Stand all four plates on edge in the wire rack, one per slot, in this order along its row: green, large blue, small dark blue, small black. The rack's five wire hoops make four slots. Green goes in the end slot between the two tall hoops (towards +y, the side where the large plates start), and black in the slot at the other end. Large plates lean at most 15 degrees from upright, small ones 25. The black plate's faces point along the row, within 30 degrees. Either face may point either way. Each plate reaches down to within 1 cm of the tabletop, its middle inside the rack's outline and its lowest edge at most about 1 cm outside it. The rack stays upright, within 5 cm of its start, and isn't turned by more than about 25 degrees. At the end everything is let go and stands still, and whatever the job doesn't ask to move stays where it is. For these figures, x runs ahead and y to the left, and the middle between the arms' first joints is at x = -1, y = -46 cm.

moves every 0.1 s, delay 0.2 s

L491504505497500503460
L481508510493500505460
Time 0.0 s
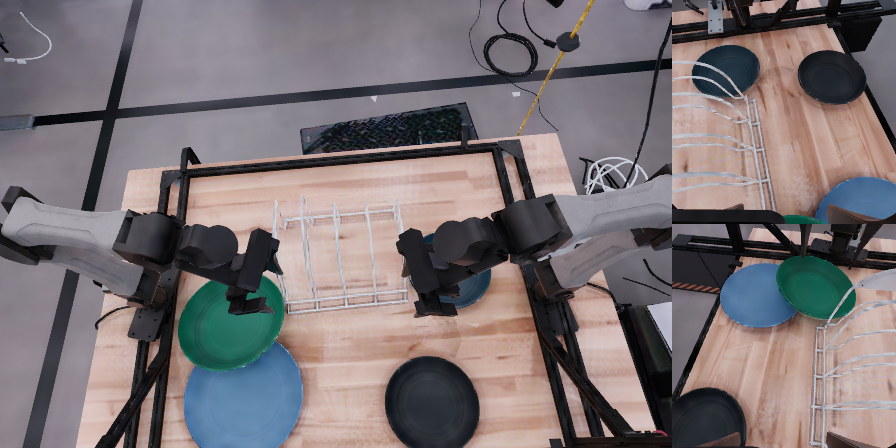C564 R519695304428568483478501598074 L459697307572569489484500401073

L470515516488500510472
L459527518484501515493
L464532509487503516511
L460539506486505519500
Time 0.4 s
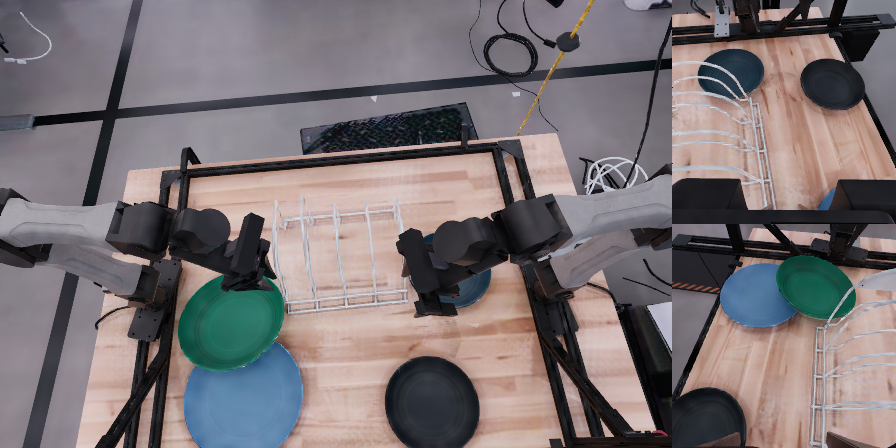C564 R519695304428568483478501598074 L456695312574566486487493401028

L458539505485506519500
L457538508485505518500
L455539510485504518500
L454539507484506517500
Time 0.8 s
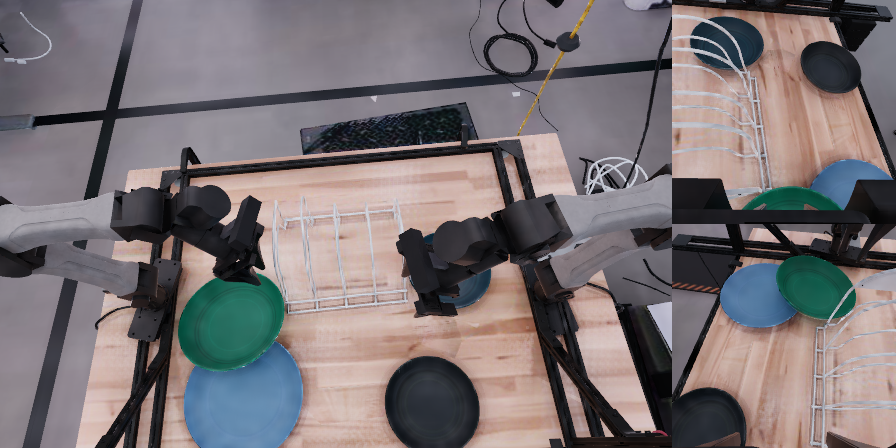C564 R519695304428568483478501598074 L449701317567571478490479403032

L453540508483506517500
L453541508482506517500
L455541506482506517500
L456543505481506517500
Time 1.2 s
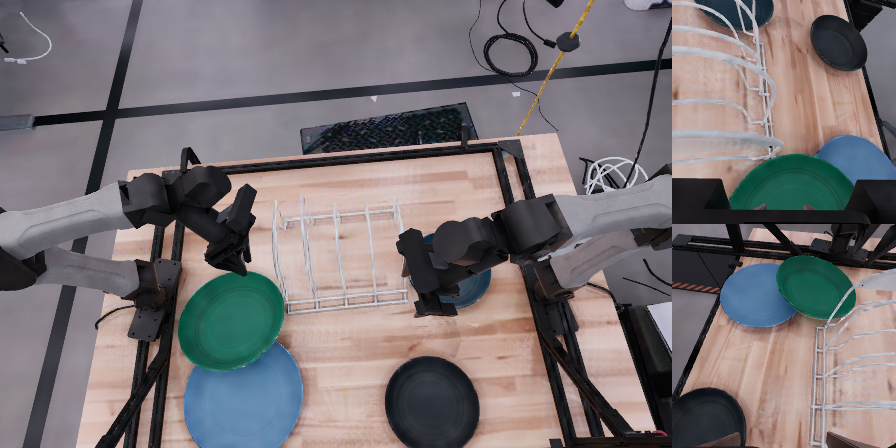C564 R519695304428568483478501598074 L439710324560574470494466406032

L465535499484506515500
L465534499483506514500
L466534500483506513500
L463539506481503515500
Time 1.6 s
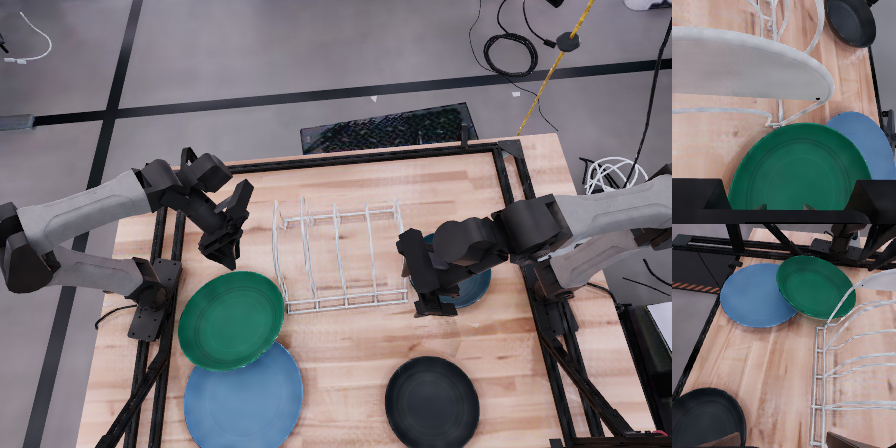C564 R519695304428568483478501598074 L430719330552576460498455411032

L468531499484504512500
L470529498483504511500
L471529499482504511500
L470533502481502513500
